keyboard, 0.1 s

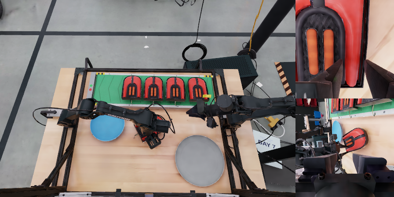R 205 831 293, -86 50 2, 50 86 -1, 36. L -2 966 217, 4 100 -7, 50 -8 -86, 26. Camera 1034, 0 91 41, 100 0 0

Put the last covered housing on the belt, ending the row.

L> r7 z3
